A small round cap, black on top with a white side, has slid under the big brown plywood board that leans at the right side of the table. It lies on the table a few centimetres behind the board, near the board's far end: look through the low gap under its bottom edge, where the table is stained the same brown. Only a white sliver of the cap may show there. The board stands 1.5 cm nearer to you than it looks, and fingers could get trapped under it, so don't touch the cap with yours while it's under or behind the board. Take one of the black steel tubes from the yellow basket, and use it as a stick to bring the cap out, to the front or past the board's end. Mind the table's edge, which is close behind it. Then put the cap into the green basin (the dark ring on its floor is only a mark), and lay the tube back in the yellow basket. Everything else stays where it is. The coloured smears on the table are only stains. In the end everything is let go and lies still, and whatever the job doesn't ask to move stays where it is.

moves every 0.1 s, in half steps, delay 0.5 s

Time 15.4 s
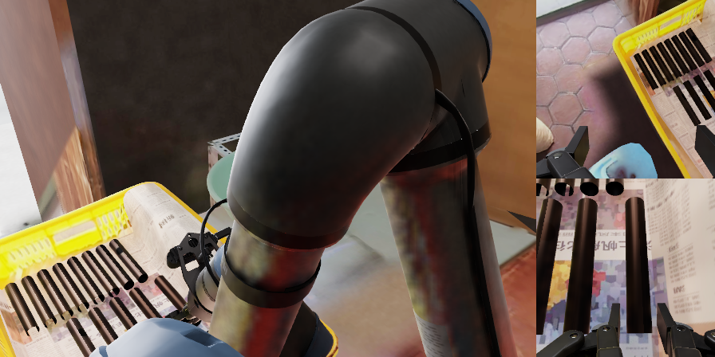C533 R467675406465582545579500562033 L385576362492589545598499520087

R531396525500514500518
R547388548498524500518
R572392576496538499516
R582404585496544499500
R596434600494558499500
R603456607494564501500
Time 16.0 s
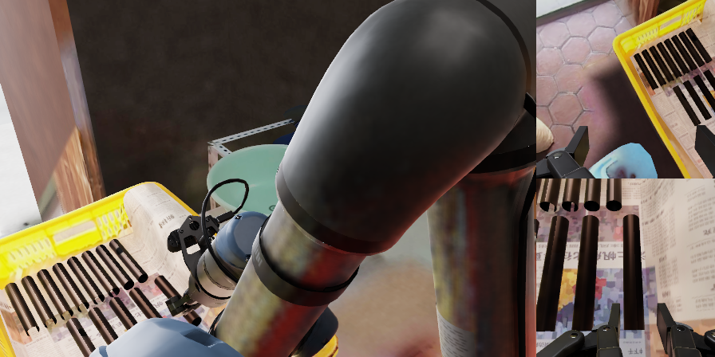C533 R469662407466582545580500560034 L385576362492589545598499520087

R609484611491570503500
R611496612491572503500
R611504612491572503500
R610502614491572503500
R611504612491572503500
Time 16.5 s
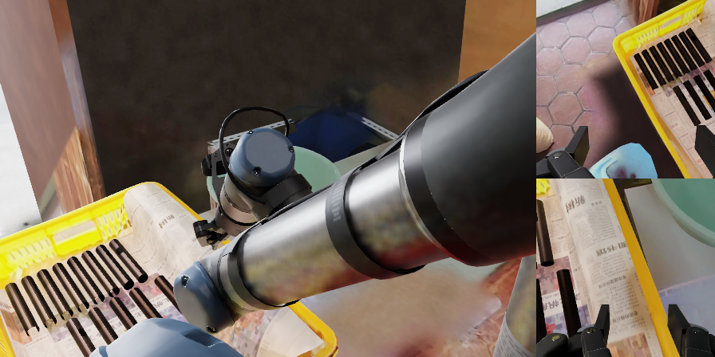C533 R489642427485584552597501525051 L385576362492589545598499520087

R609504611491574503500
R611504612491574503500
R609504611491574503500
R611504610491574503500
R609506610491572503500
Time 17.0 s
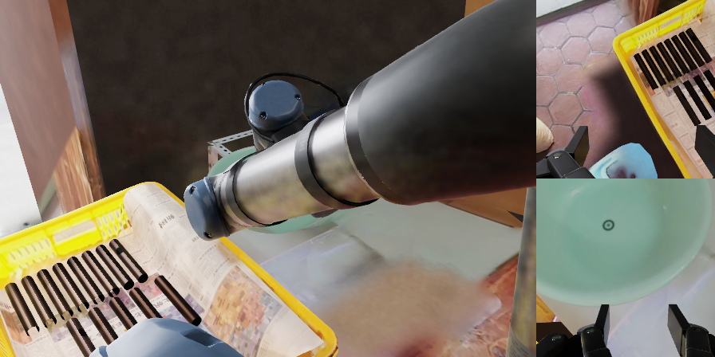C533 R511642450509587548597504475051 L385576362492589545598499520087

R612522604493568503500
R613536598493564503500
R613562582495554503500
R609576571495546503500
R590582548497532504500
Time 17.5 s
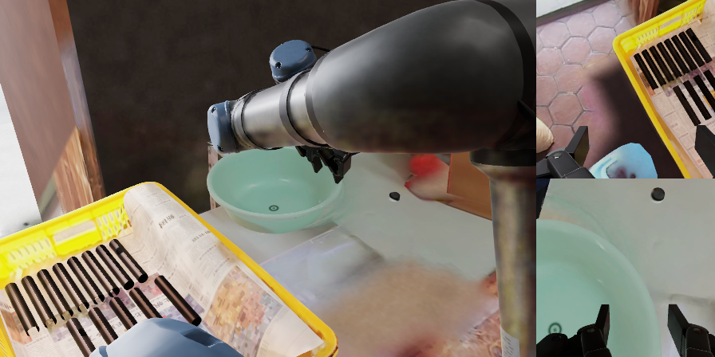C533 R539642479532591527561502421051 L385576362492589545598499520087

R575572540497524504500
R549552524500514502500
R532536517500510500500
R513518506
R506510503
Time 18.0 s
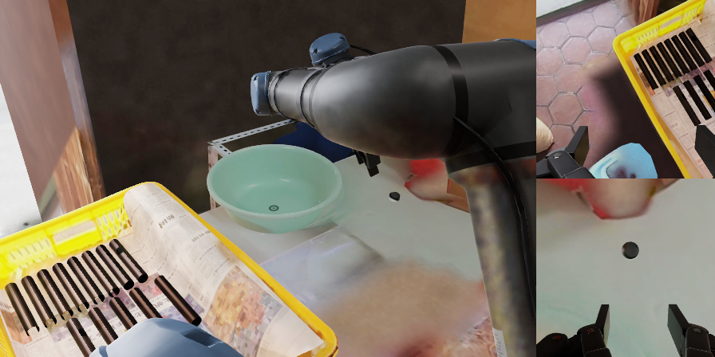C533 R564654497537592509524500403051 L385576362492589545598499520087

R502504500
R500504500
R500504500
R500506498
R500506498
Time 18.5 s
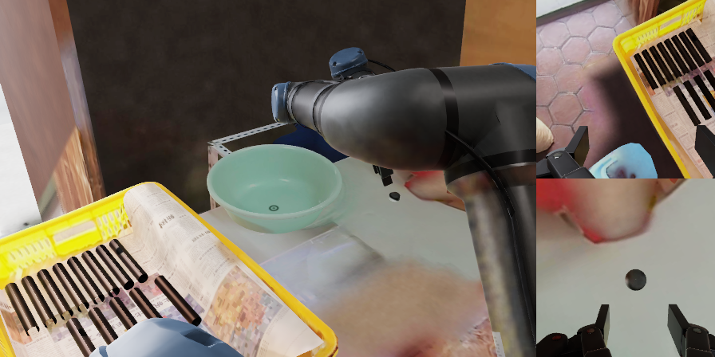C533 R571661501537593507517500402051 L385576362492589545598499520087

R500506498
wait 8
R508508503
R514516504
R531536507
R541546508
R540552506
R528544504
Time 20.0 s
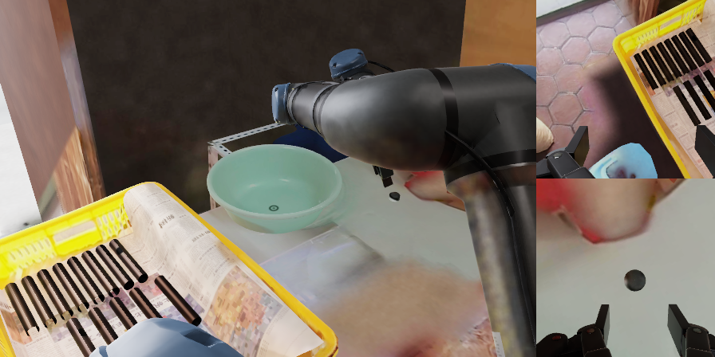C533 R571662501537593507517500401051 L385576362492589545598499520087

R516536502
R512530502
R504518501500500502460
R502508500500500502460
R500500500500500500460
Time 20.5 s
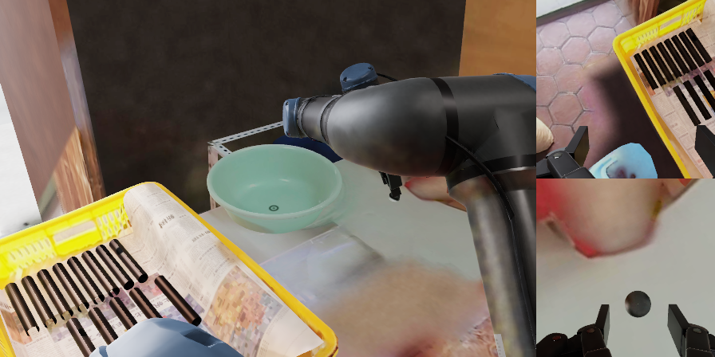C533 R577670502537593507517500401051 L385576362492589545598499520087

R502498500500500500468
R502498500500500500475
R500500500500500500475
R500498500500500500475
R500486500
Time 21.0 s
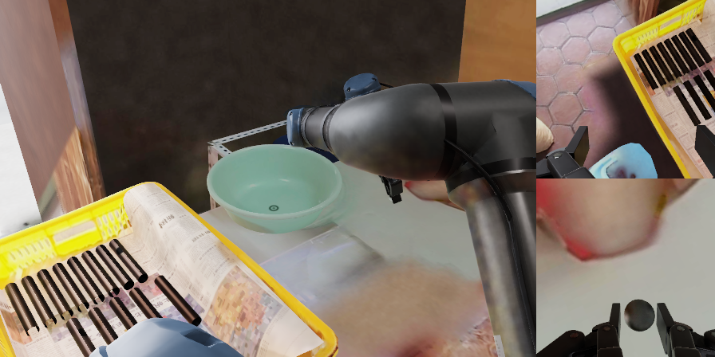C533 R579675502537593506517500401024 L385576362492589545598499520087

R500472500
R492434499
R484402500
R458372496
R438358493
R403374485
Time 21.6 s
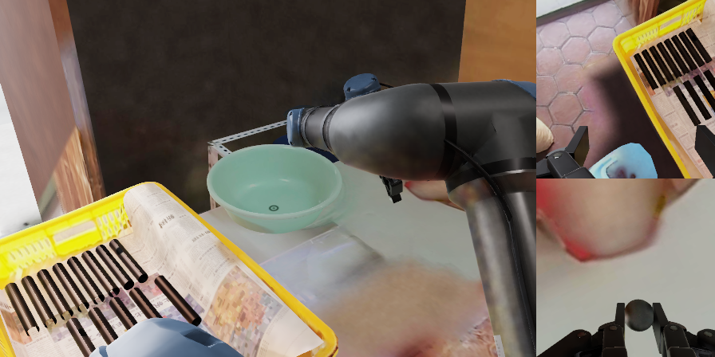C533 R579675502537593506517500401024 L385576362492589545598499520087

R384400480501500504490
R356446474
R346472473499500508490
R337492469499500506490
R339494470499500508490
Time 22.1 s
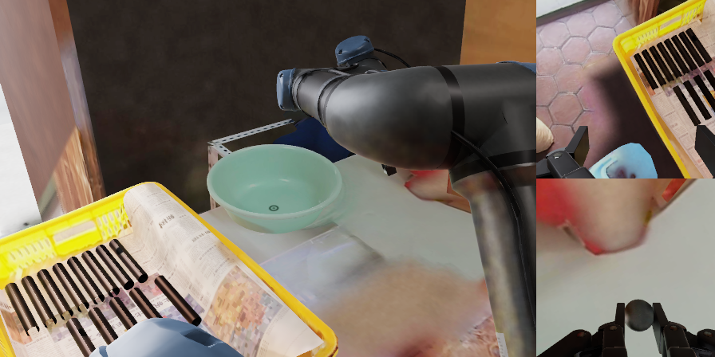C533 R569649500537593506517500401024 L385576362492589545598499520087

R359518473
R380542478499500506490
R421578486
R447602490
R473606494
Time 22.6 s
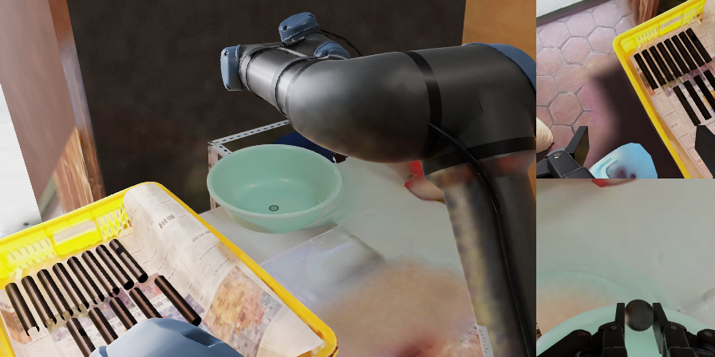C533 R534643494533594505517500401024 L385576362492589545598499520087

R479594495
R488570498
R492556499
R496540499
R498536500
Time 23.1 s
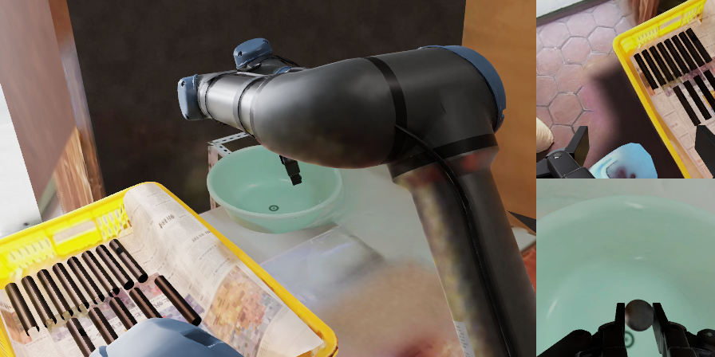C533 R517658490530595505517500401024 L385576362492589545598499520087

R498520500
R498508500
hold
hold
R500498500500500500523
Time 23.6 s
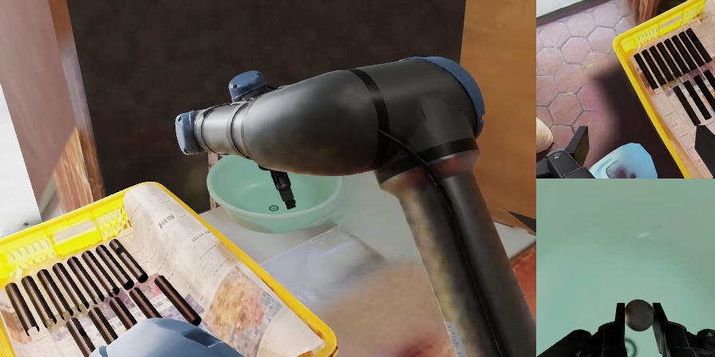C533 R515672490530595505517500401024 L385576362492589545598499520087

R500500500500500500523
R500488500500500500523
R500476500500500500515
R500446502
R501422504
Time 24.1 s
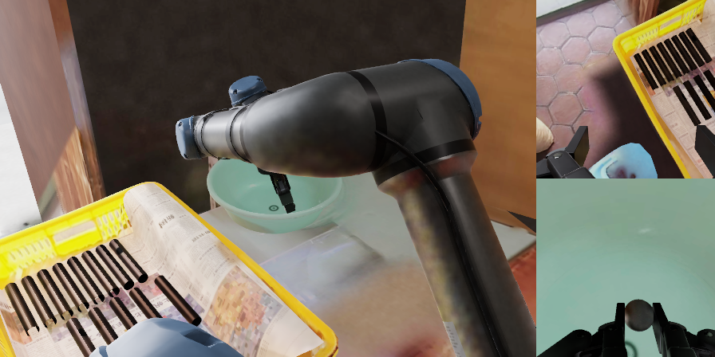C533 R514674490530595505517500401024 L385576362492589545598499520087

R503384505
R506362503
R506360503
R506376503
R504412503
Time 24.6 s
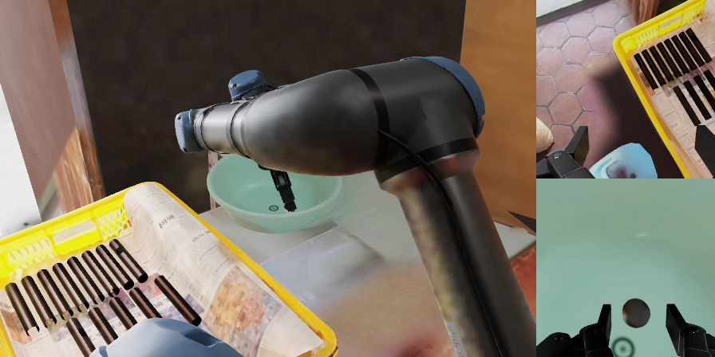C533 R515669490531595504517499401048 L385576362492589545598499520087

R504438503
R502472500
R502484502
R502494502
R502496502
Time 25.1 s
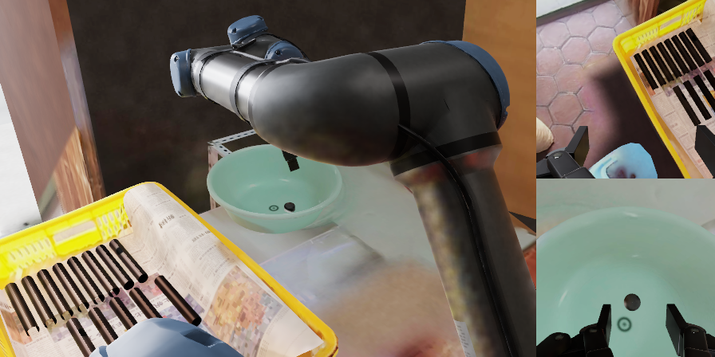C533 R515640490531595504517499401048 L385576362492589545598499520087

R502496500
R502496500
R502496500
R502496502
R502496502
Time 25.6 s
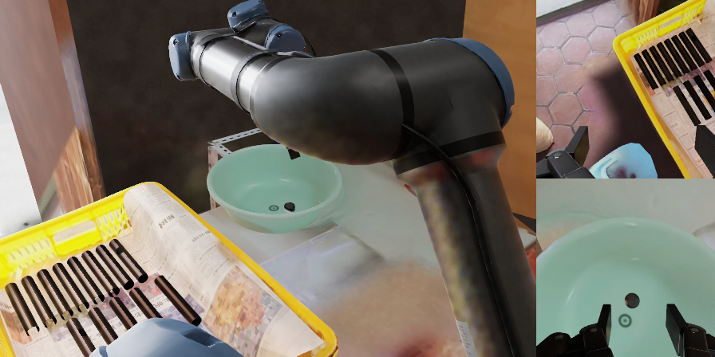C533 R515637490531595504517499401048 L385576362492589545598499520087

hold
hold
hold
hold
hold
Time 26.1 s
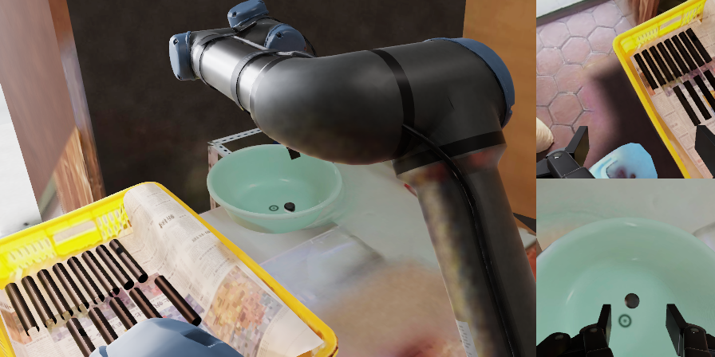C533 R515637490530595504517499401048 L385576362492589545598499520087

hold
hold
hold
hold
hold
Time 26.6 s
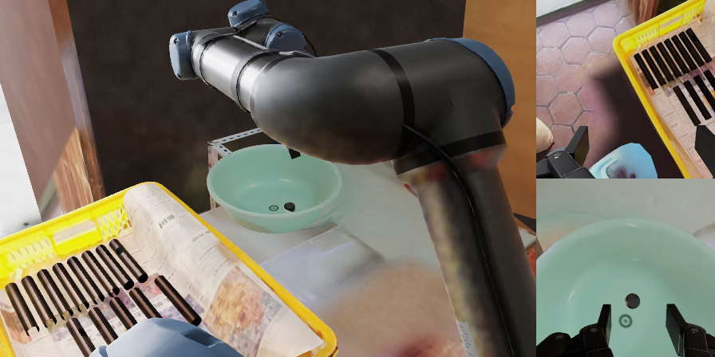C533 R516637490530595505517499401048 L385576362492589545598499520087

done
